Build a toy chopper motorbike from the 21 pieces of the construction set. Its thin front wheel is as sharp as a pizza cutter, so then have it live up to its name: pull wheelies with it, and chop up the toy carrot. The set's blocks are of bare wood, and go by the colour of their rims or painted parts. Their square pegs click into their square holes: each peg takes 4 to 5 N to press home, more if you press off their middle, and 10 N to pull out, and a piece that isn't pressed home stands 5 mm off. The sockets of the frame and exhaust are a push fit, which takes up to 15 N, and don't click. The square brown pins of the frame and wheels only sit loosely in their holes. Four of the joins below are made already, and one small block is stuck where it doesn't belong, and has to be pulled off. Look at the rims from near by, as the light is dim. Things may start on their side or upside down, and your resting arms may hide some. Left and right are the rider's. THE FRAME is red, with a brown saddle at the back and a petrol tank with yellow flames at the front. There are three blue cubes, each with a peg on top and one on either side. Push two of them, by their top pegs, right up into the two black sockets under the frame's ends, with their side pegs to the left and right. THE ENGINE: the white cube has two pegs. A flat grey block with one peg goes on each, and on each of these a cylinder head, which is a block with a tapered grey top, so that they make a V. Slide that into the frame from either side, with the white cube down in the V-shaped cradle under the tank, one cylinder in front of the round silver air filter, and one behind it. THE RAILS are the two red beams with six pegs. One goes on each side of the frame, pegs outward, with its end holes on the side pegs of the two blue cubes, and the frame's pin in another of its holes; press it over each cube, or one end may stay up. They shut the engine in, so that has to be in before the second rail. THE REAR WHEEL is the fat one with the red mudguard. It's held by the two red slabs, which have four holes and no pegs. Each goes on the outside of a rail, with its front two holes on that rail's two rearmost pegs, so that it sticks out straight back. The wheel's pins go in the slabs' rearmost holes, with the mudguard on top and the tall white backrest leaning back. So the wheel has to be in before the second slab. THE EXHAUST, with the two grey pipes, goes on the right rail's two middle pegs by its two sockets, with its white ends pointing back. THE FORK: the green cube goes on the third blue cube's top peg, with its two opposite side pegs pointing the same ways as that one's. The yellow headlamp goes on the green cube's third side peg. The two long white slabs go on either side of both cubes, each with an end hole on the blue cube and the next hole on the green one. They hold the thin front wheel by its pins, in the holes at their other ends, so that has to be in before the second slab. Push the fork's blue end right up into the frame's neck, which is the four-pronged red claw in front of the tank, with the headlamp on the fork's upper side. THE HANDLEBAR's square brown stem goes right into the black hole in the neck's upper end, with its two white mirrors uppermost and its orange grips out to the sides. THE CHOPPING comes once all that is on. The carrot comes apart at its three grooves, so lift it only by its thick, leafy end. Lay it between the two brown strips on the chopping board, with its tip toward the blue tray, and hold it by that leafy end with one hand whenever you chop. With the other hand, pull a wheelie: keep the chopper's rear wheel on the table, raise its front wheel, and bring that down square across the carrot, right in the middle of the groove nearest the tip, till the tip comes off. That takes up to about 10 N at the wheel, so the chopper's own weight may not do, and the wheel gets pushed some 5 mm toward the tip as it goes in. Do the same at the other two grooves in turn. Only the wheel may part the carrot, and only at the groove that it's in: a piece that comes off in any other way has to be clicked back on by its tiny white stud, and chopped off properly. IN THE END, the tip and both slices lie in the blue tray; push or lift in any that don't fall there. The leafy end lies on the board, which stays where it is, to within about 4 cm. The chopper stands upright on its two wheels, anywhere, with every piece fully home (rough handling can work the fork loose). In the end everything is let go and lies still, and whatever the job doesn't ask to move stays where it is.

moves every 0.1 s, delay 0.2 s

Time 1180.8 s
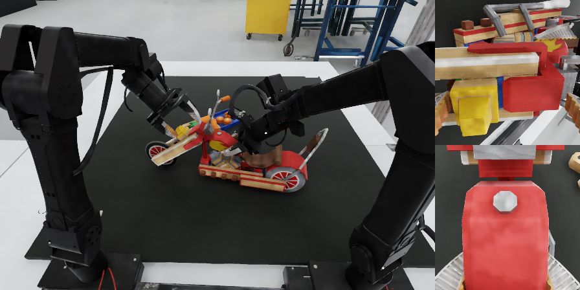C541 R506612374427566517522500598042 L480599379567573484571431483090

R501502500 L505503501
R501502500 L504503501
R501502500 L504503501
R501502500 L503501501
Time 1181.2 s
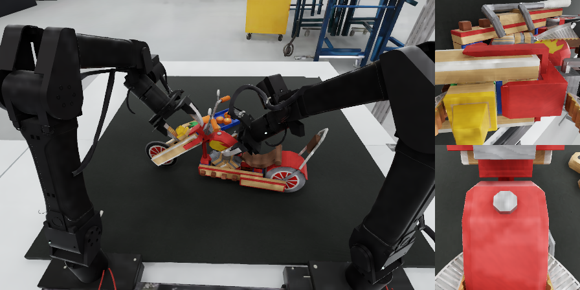C541 R506612374427566517522500598042 L482601378567573484570431482090

R501502500
R501502500 L500499501
R501502500 L500498501
hold
